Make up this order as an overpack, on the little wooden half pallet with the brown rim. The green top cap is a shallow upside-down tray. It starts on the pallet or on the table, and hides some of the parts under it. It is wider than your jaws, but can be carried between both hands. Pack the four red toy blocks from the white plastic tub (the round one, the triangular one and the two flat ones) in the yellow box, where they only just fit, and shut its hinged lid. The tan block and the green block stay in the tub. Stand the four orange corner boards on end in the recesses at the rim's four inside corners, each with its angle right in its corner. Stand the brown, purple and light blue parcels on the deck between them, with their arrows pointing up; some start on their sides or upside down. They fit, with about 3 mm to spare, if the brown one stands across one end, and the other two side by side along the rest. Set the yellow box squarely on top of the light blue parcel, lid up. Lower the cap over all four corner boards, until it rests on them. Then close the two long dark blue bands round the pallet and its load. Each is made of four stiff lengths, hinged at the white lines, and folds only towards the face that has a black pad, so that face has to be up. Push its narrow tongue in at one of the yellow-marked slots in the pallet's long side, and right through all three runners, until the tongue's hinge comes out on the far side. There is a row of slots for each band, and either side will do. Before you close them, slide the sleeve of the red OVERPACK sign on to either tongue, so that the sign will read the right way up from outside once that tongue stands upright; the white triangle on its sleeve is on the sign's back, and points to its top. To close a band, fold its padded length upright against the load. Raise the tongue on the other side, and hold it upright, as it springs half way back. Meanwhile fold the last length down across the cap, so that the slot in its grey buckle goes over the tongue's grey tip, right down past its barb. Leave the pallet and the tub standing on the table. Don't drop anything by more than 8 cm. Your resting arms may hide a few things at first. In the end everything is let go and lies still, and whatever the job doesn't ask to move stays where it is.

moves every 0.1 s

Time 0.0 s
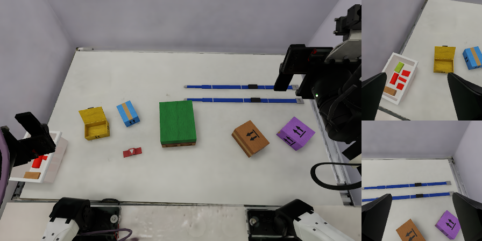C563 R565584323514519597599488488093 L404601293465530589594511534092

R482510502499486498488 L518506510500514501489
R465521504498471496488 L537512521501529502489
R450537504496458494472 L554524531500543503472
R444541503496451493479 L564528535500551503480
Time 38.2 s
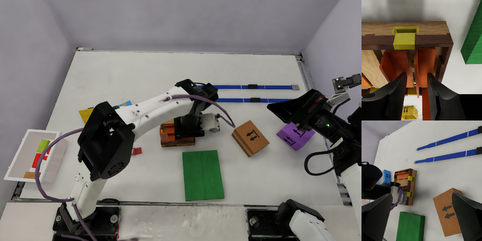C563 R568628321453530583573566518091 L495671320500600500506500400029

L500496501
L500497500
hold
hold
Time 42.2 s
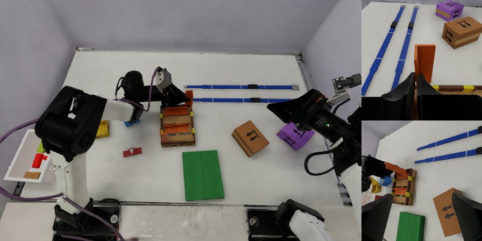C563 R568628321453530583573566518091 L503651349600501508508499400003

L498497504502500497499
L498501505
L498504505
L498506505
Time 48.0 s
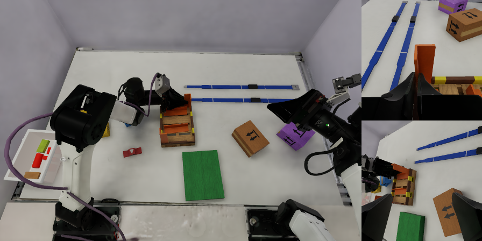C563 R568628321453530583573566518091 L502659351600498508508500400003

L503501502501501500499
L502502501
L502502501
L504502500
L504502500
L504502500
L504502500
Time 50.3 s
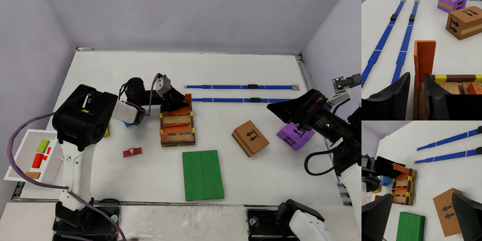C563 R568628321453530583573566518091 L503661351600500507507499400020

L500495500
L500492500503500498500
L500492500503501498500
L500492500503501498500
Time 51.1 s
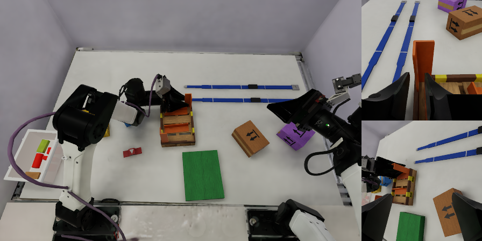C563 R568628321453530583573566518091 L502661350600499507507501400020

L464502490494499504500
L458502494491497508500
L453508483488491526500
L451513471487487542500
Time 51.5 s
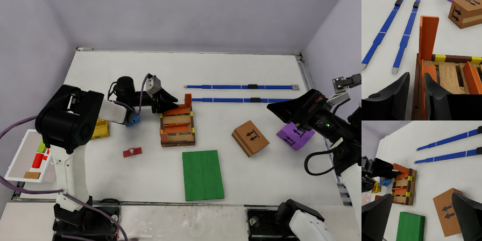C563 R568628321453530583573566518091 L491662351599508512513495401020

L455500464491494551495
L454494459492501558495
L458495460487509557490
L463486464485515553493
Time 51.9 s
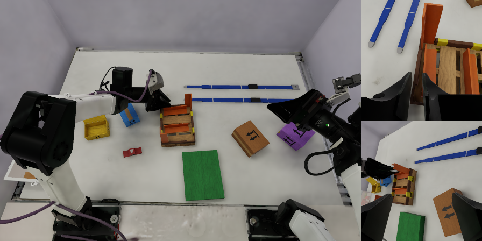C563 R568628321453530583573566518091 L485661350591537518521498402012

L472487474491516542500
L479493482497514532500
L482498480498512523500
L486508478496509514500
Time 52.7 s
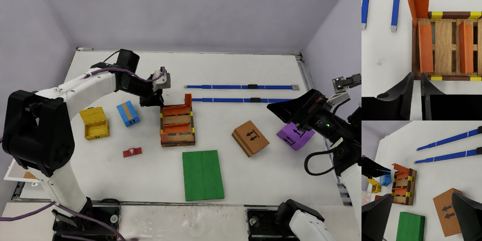C563 R568628321453530583573566518091 L480658347577564508509502400008

L499502494497502500500
L500501496
L501500498
L501498500
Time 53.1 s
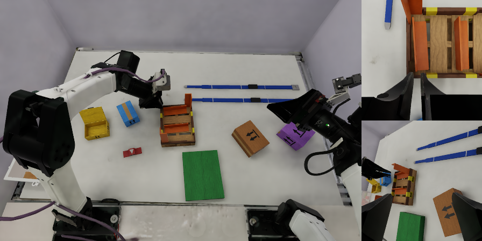C563 R568628321453530583573566518091 L479659345576565506507500400008

L502497502
L502497502
L502497502
L502499500
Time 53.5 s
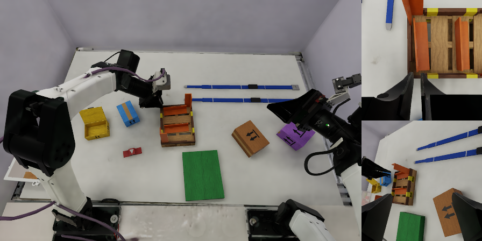C563 R568628321453530583573566518091 L479659346576565506507500400008

L502499500
L502499500
hold
hold
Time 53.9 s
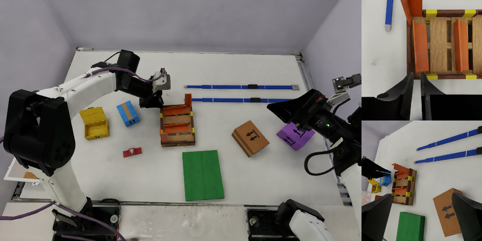C563 R568628321453530583573566518091 L480659346577564505507500400008

hold
hold
L501502501501498500500
L502505502501497500500
L503508502501496500500
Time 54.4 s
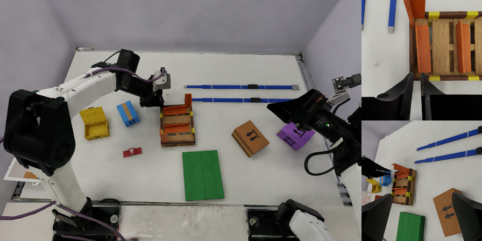C563 R568628321453530583573566518091 L480659347577563506507501400008

L502512499500495500500
L502516496498495501500
L501516495498495501500
L500511496499496502500
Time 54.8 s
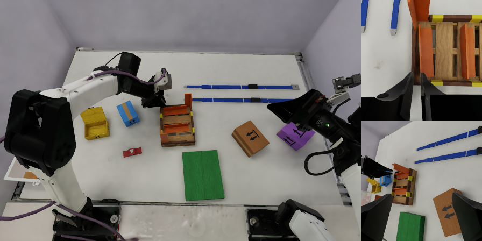C563 R568628321453530583573566518091 L482660348578561509510502401008

L498510496499497502500
L497508495498497503500
L496508495498497503500
L496509494497497503500
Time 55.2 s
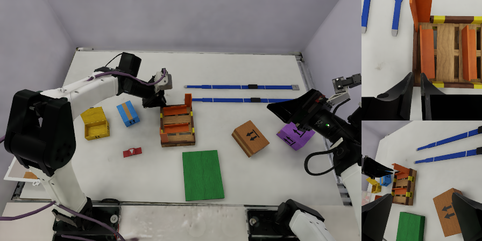C563 R568628321453530583573566518091 L482660348579561510510503401008

L496509494498498503500
L496508495498498503500
L497504497499498503500
L498500499
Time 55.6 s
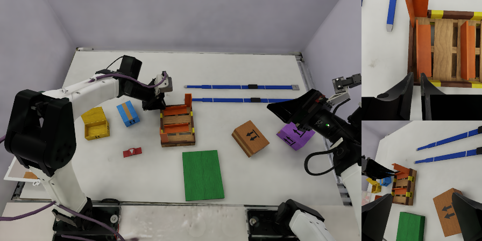C563 R568628321453530583573566518091 L481663347577563510512500401008

L499498500
L499497500
L500496501
L500495501
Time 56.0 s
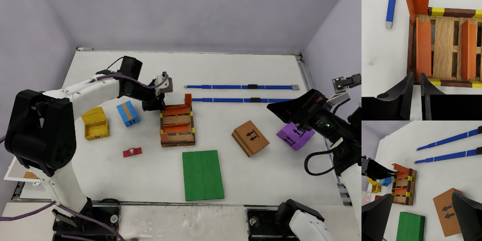C563 R568628321453530583573566518091 L481664346576564510513500401008

L500495501
L500495501
L500495501
L501496501
L501497501
hold
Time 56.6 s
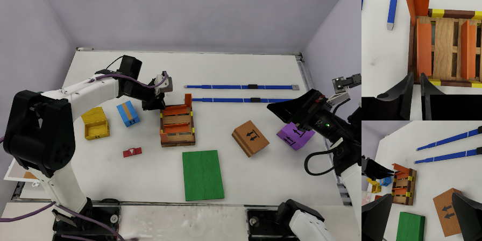C563 R568628321453530583573566518091 L481663347576564511513501401008

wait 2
L501504501
L501507501
L502508501
L503511501
L504514499
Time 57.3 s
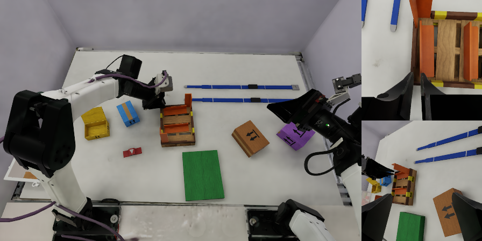C563 R568628321453530583573566518091 L481662348577563512513503401008

L504517498
L505519497497500500500
L506519496497500500500
L504519496496500501500
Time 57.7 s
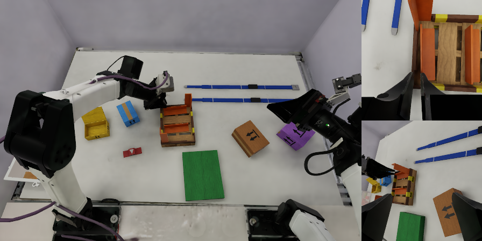C563 R568628321453530583573566518091 L483663348577562513512505401008

L503518496496500501500
L501518497496500501500
L500518497496500501500
L500518497495500501500
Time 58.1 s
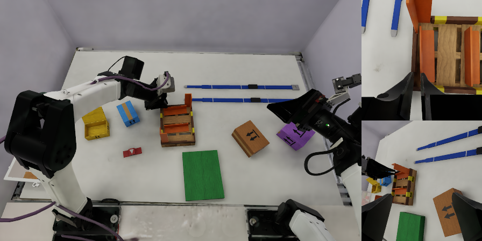C563 R568628321453530583573566518091 L483663348578562513512505401008

L499518497495500501500
L499517496495500501500
L499516496496500501500
L499516495495499502500
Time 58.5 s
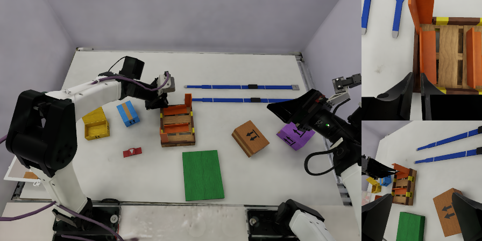C563 R568628321453530583573566518091 L484663349578561513512506401008

L498516494495499502500
L497516492494499503500
L497515491494500503500
L497515490493500503500
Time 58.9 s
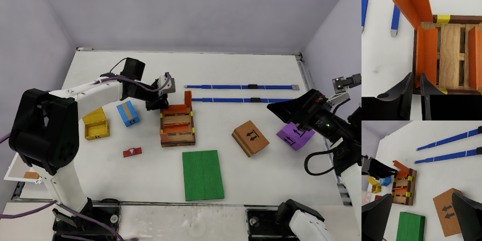C563 R568628321453530583573566518091 L484665349578561512512504401008

L497508493496500502500
L498504496
L498503496
L498503497
L498503497
L498503497
L498503497
L498503497
L498494495499501502500
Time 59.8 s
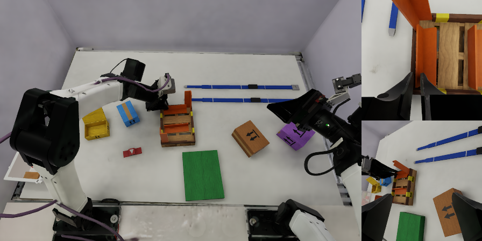C563 R568628321453530583573566518091 L484666348578562512512504401008

L498486493499503502500
L498490493499503502500
L499492494499502501500
L504488508506502498500
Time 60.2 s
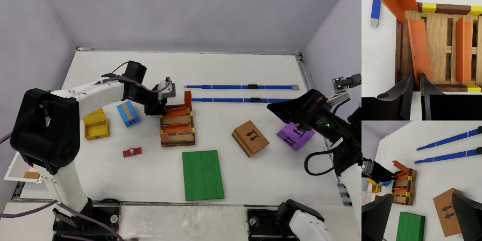C563 R568628321453530583573566518091 L482668343575566505511495401008

L504489513508502497500
L503492513508502497500
L503494513508502497500
L503494513508502497500
L503494513508501497500
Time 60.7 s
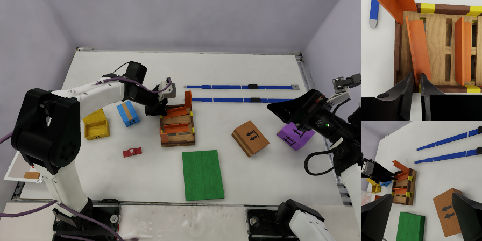C563 R568628321453530583573566518091 L483669343575566505511495401008

L502493513508501497500
L502493513507501497500
L501493512507501497500
L501493512507501497500
L502493512507501497500
L503493510507501497500
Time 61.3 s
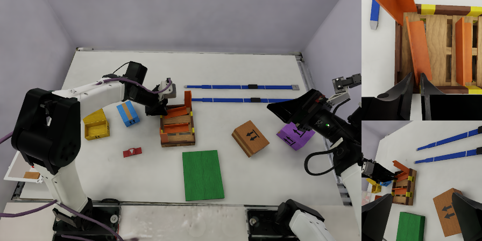C563 R568628321453530583573566518091 L483669343575565505510497401008

L503494509506501498500
L502494507504501498500
L501494505
L500494504
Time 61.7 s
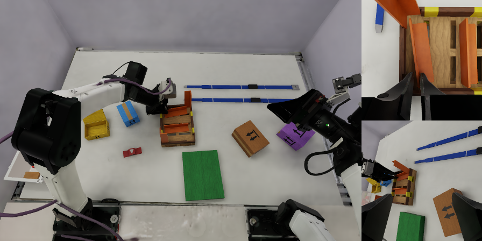C563 R568628321453530583573566518091 L484669345576564507508501400008

L500495503
L500495503
L500495502
L500495502
L501495502
L501495502
L502495502
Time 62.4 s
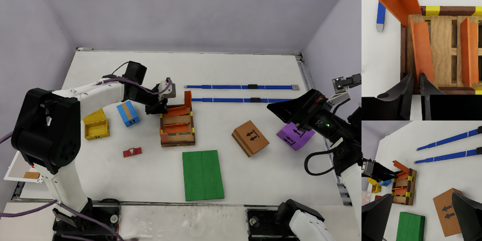C563 R568628321453530583573566518091 L483668345576564507509501400008

L502495501
L502496500
L501498498
L501499498
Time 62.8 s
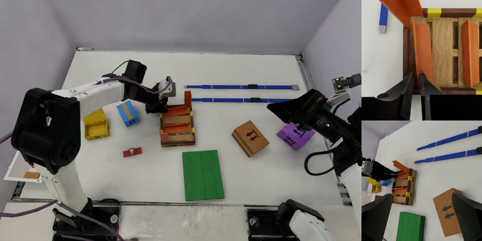C563 R568628321453530583573566518091 L484668346576564508509502400008

L501499499
hold
hold
hold
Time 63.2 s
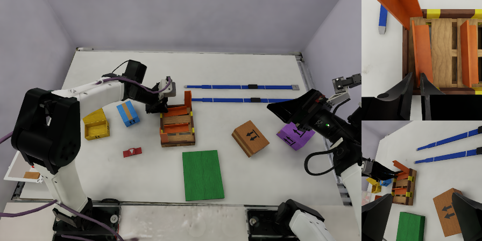C563 R568628321453530583573566518091 L484667345577564507508501400008

hold
hold
R487504503489507505488 L500500500500499500492
R474508506477515509488 L500500500500500500492
R449506509466519513469 L498495497499499501500
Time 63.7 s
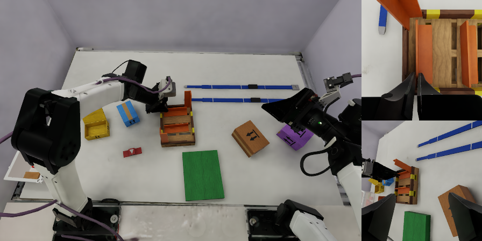C563 R561630322453536581570570509077 L484667345577564507508501400003

R438500512459523514477 L497490494497499501500
R432496514456525514462 L493474494497498501500
R431499514453527513476 L490458496
R431503511451527512474 L494441496501496500499
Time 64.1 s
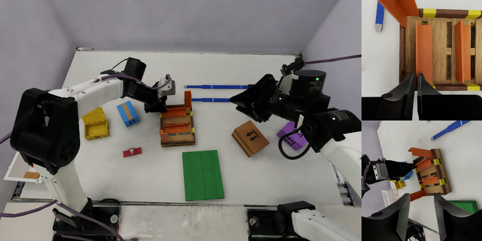C563 R534626326452559565559576474035 L483664344576565505510497401003

R430502509451526511489 L498430494504495500499
R430499508453524511493 L502418497510494499499
R429497505454521511500 L502412504515492499499
R446497509465518508500 L507417509528488493499
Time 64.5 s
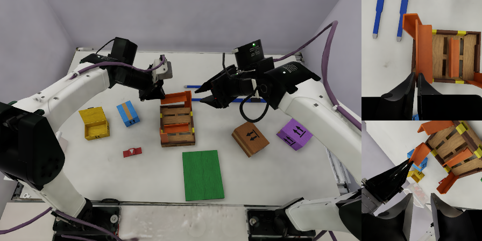C563 R507624332452576544543564437027 L483641346578560516515506401003

R461496513474515504500 L513425509540484487499
R484498507484511501500 L515447497547483483499
R497498502490507500500 L517460493551482481499
R503500495494504499500 L518485489541487484499
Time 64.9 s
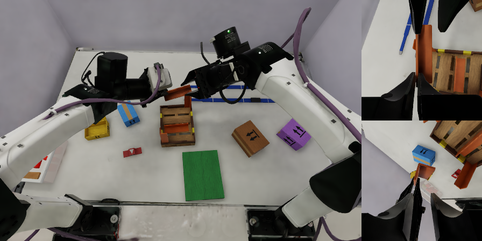C563 R500623336452580537535556425027 L486630340582543538525532409003

R504500495496503499500 L518503486531492488499
R503498496497502499500 L511500492521494491499
R503498497 L504489503516494493499
R503498498 L499477511514493494499
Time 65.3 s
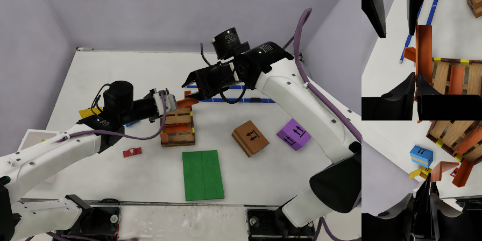C563 R500624335454581535534553422027 L491635333584528545529547417003

R501497499 L497480510511493495499
R500498500 L496488506507494497499
L496492504505495498499
L496494502504496498499
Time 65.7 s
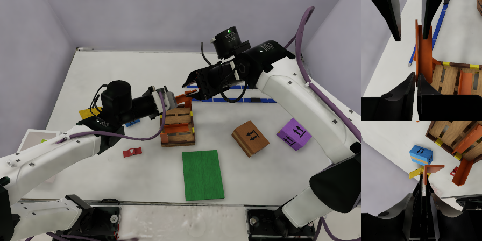C563 R500623335454582535533552422027 L491632335583523550534550420003

L497495501503497499499
L498497501
hold
hold
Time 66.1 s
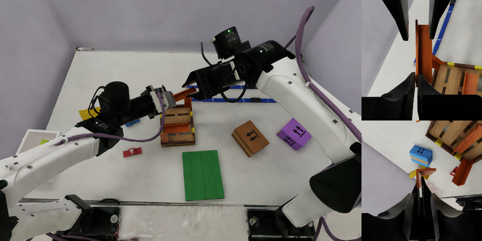C563 R500623335454582535533552422027 L490630336582521553536552423003

L501502499
L501502498
L501502498
L501502498
L501502499
L501502499
L501502499
L501502499
L501502499
L501502499
hold
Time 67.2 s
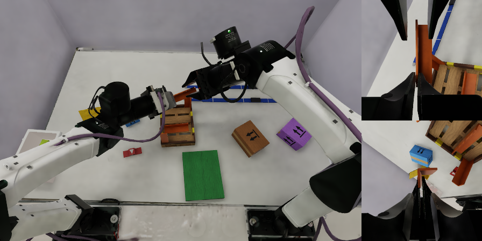C563 R500623335454582535533552422027 L490630336582521553536552423003

hold
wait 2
R495504505502500501500
R491508510503500501500
R489512512504500501500
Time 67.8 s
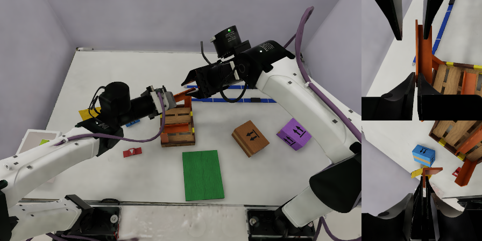C563 R499623336453580537533555423027 L490631336582522553536552422003

R489516511503500500500
R491518507
R494520504499501498500
R497522501497501497500
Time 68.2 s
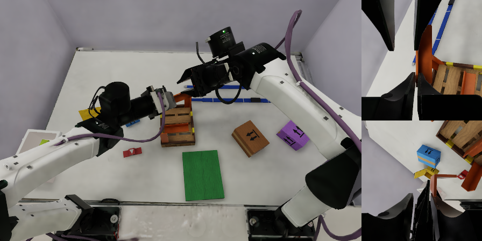C563 R496624339451578539533558425027 L490631336582522552536552422003

R498522500496501497500
R499522499496501497500
R499523499496501497500 L501498501
R500523499496501497500 L501497501
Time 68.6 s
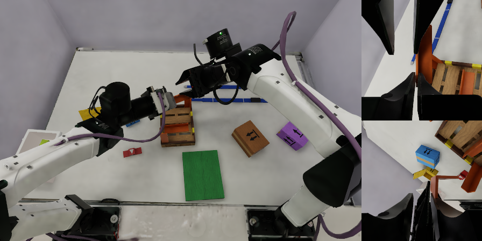C563 R495625339451579538533557425027 L490631335582523552535551422003

R500522499496501497500 L501497501
R502522499496501496500 L501496501
R502521499496501496500 L501496501
R503521499496501496500 L501496501
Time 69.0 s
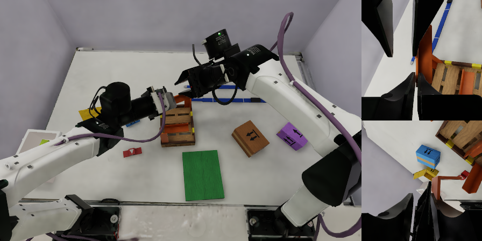C563 R494626339451578538533557425027 L490632335582523552535551422003

R504521498496501496500 L500496501
R504519498496501496500 L500495501
R504517497496501496500 L500494501
R504514498496501496500 L501492502503500498498
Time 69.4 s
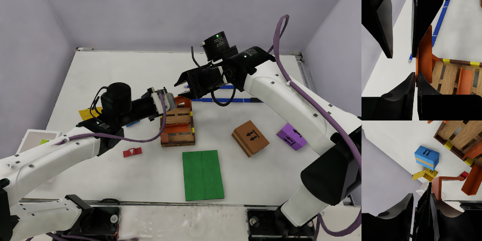C563 R494628339451579537533556424026 L490633335582525552535550421003

R505512498497501497500 L501490502504500498499
R505510498497501497500 L501489503504500498499
R504508497498501497500 L502488503504500497499
R504505497498500497500 L502487503504500497499
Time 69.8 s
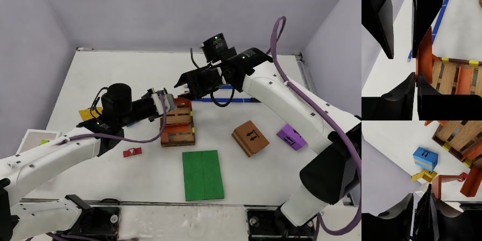C563 R494629339452580537533555423026 L490634335582526552535550420003

R504505497 L501487503504500497499
R504505497 L501487503504500497499
R508500494498500497500 L501487503504500498499
R513495492497500497500 L501488503504500498499
R515488490497500498500 L501488503504500498499
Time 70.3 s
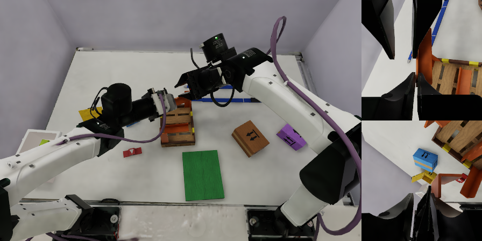C563 R495630339452580537533555423026 L490634335582525551534550420003

R517482489498500498500 L500489503503500498499
R515480489 L499490504503499498499
R512480489 L498492504502498499499
R510484490 L496496504501497500499
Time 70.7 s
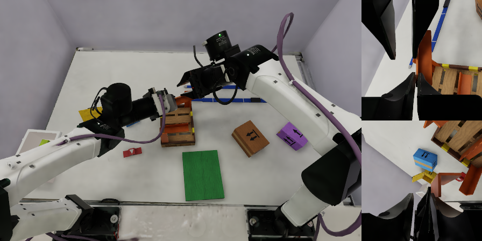C563 R496628339453580537532554422026 L492631334584521549533551421002

R509487490 L496499504500497501499
R509488490 L496500503499497501499
R509487490 L496500503499497501499
R509487490 L496500503
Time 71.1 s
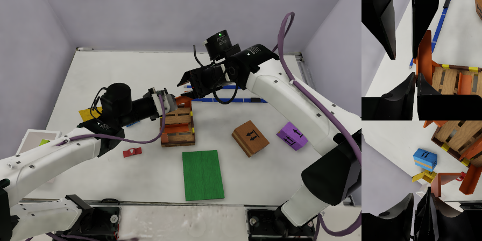C563 R496627339453581537532554422025 L492631334584521549533552421002

R509488490 L496500503499497501499
R508490491 L496502504499497501499
R508491491 L496502504499497501499
R508491491 L496503504499497501499
R508491491 L496503504499497501499
R507493494498500499500 L496503504499497501499
R507495498497501499500 L496503503
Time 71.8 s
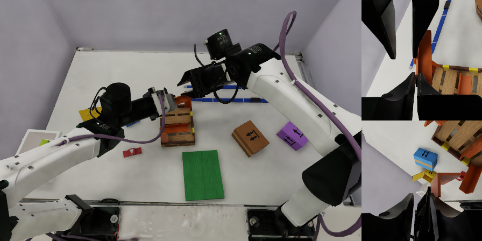C563 R497626339453580537532554423025 L492630334584521550534552421002

R506492500497502499500 L496503503
R506491500496503499500 L497504502
R506484494497499500500 L499505499
R500467493503495506500 L506516489495506502498
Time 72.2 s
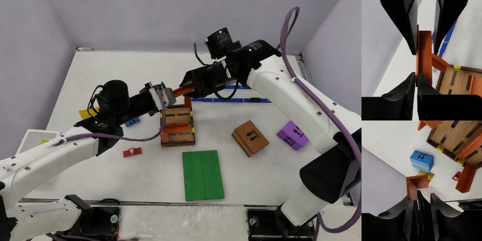C563 R498627338457583534533550420026 L489627338581518556540554426002

R500471492502491513512 L506517489495506502499
R499477491501487519512 L505518490494506502499
R499478493501488518509 L504518491494505502499
R498477496503491516515 L504517492495504502499
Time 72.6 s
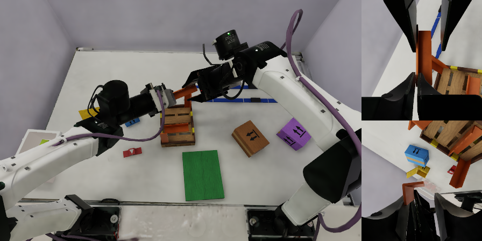C563 R501629336450582527534547418039 L490627336582518554538554424002

R496474498505493513514 L502515494496502502499
R496475498505494512510 L501514495496502502499
R497473501506494512500 L501514495496502502499
R498473502506495512500 L501514496496501502499
